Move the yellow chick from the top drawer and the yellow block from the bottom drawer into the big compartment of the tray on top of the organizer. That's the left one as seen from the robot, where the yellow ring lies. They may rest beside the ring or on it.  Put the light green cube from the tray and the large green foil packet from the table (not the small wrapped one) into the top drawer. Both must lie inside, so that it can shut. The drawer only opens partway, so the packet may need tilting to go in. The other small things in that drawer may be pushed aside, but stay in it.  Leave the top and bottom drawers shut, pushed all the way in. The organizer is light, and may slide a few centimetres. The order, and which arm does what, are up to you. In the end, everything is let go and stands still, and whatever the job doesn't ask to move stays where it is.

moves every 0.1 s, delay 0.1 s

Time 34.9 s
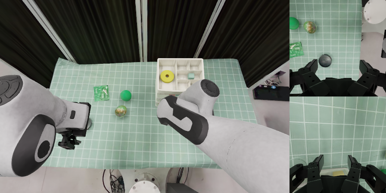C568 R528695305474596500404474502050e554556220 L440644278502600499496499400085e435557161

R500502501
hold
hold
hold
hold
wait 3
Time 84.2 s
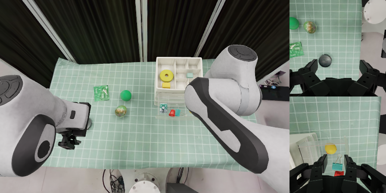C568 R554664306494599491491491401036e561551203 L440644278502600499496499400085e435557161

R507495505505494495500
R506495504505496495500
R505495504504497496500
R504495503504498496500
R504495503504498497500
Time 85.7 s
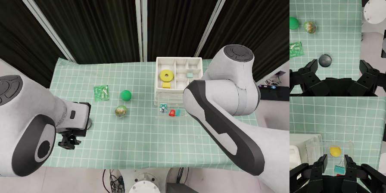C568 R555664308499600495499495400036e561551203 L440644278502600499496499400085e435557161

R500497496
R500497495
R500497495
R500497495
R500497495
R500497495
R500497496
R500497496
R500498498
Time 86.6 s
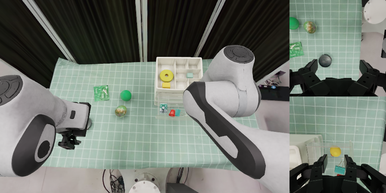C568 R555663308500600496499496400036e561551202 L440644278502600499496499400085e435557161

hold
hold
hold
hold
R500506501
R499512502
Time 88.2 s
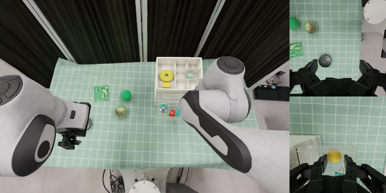C568 R555673307500600497498497400036e561551206 L440644278502600499496499400085e435557161

R500515504
R500513504
R500510504
R500507504
R500506503
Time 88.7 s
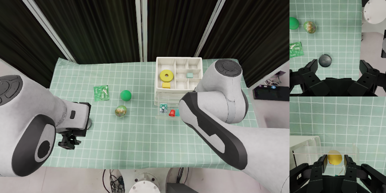C568 R555676308500600497498497400036e560552208 L440644278502600499496499400085e435557161

R500506503
R500505503
R500505503
R500505503
R500505503
R500505503
R500504503
R500504503
R500503503
R500502503
R500501503
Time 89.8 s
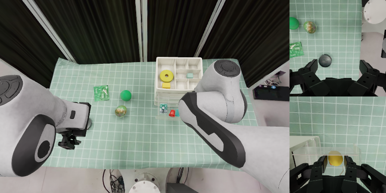C568 R555677308500600497498497400036e560552209 L440644278502600499496499400085e435557161

R500500502
R500500502
hold
R500500501499501500464
R500500501499501500464
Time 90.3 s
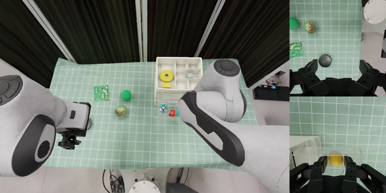C568 R555678308500600497498497400034e560552209 L440644278502600499496499400085e435557161

R500499501499501500468
R500499501499500500471
R500499500499500500471
R500499500499500500471
hold
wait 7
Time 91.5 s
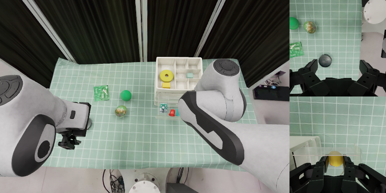C568 R555678309500600496497497400029e560552210 L440644278502600499496499400085e435557161

hold
hold
R500489500
R500479500
R500468500
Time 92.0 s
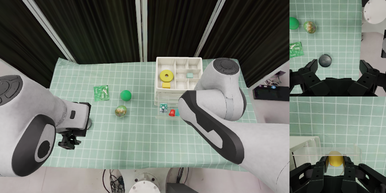C568 R555678308501600496497496400029e560552210 L440644278502600499496499400085e435557161

R500459500
R499453499502503501490
R497451499503506500490
R493445502503514500490
R489440504504520500490
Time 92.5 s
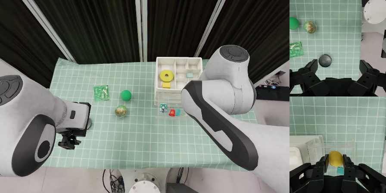C568 R555666310500600495495495400029e561551205 L440644278502600499496499400085e435557161

R485441509504524500490
R483444512504526500490
R483459515503527500490
R483474517501528500490
R483487520500528500490
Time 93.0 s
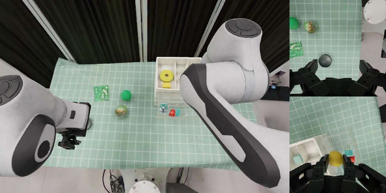C568 R549645315500600500464500407029e560550200 L440644278502600499496499400085e435557161

R482496524500528501490
R481501528500528501490
R480503530500529501490
R479502531500529501490
R478501531500529501490
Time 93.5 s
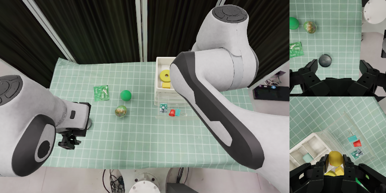C568 R542644322501600500434500425029e559552206 L440644278502600499496499400085e435557161

R478499531499528501490
R478499531499528501490
R478499532500528500490
R477499532500528500490
R477499532500528500490
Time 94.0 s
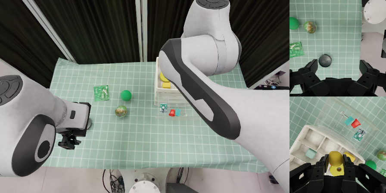C568 R535644332500600500412500453029e557555217 L440644278502600499496499400085e435557161

R477499532500528500490
R478498532500527500490
R478498532500527499490
R482499528500524499490
R485501525501522499490
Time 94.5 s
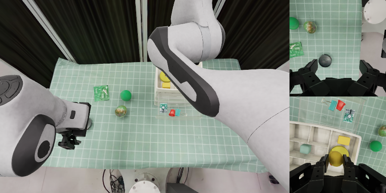C568 R527645341499600499401499486029e554559227 L440644278502600499496499400085e435557161

R492511518501515499490
R497518512501509499490
R501518508501504499490
R502517507502502499490
R502515507503501499490
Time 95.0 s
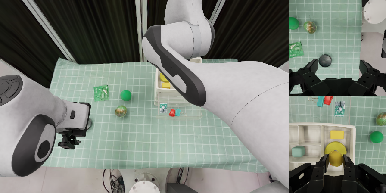C568 R524650345499600497400499502029e552562232 L440644278502600499496499400085e435557161

R501511506504501499490
R501510505504500499490
R501509504504500499490
R501509503504500499490
R501507503504500499490
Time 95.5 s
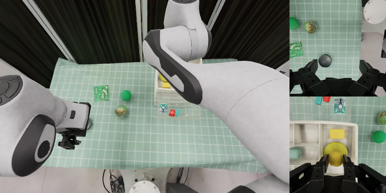C568 R524655346499600496400499503029e552564234 L440644278502600499496499400085e435557161

R501508503504500499490
R501508503504500499490
R501508503504500499490e492498496
R501506503504500499490e492498495
R500503503504500500490
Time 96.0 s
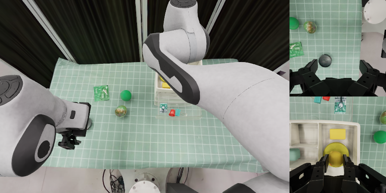C568 R525658346500600496400500503029e552564235 L440644278502600499496499400085e435557161

R498500503504500501490
R498500503504500502490
R499500503504500502490
R498500502503500502490
R498500502503500502490
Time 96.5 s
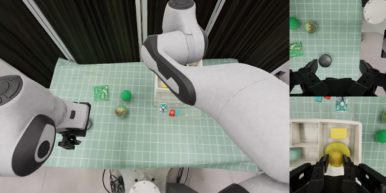C568 R525658346502600497400502503029e550564235 L440644278502600499496499400085e435557161

R498500501503500502490
R498500501503500502490
R498500501503500502490
R498500501503500502490
R498500502503500502490
R498500501503499502490
hold
R500500498
R500500497
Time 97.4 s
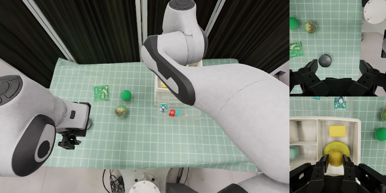C568 R524659347501600499400501504029e550564235 L440644278502600499496499400085e435557161

R500500497
R500500497
R500499497
R500499497
R500499497
R500499497
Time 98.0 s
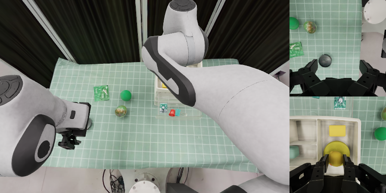C568 R524659347500600500400500504029e550564234 L440644278502600499496499400085e435557161

R500499497
R500499497
R501499498
R501500499500500500514
R501500500500500500511
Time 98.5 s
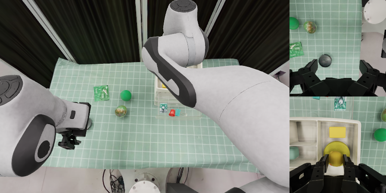C568 R524659346500600500400500503029e550563234 L440644278502600499496499400085e435557161

R500499500500500500511
R500499501500500500505
R500497502
R500497503
R500497503
R500497503
R500497503
R500497503
R500497503
R500497503
R500497503
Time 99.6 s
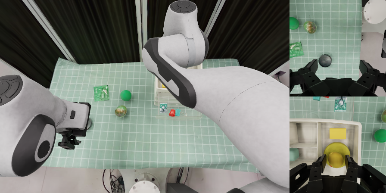C568 R524659346500600499400500503040e550563233 L440644278502600499496499400085e435557161

R500498502
R500499502
R500499502
R500500502
R500500502
R500500502
R500500502
R500500502
R500500502
R499500502
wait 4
R500491501
R500481501
R501469499
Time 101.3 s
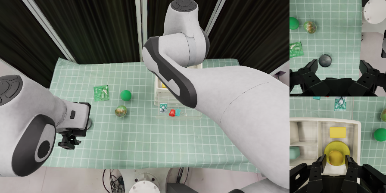C568 R524657347499600501400499503040e550563233 L440644278502600499496499400085e435557161

R502460496
R518465493
R533473492
R535485492498499499500
R542494491
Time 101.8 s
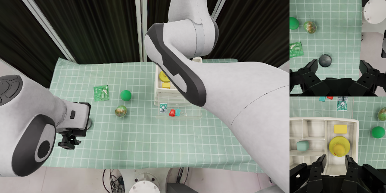C568 R526647348499600502400499502040e551562231 L440644278502600499496499400085e435557161

R544500489497498500500
R541502487497498500500
R539503485
R533503485
R527503485
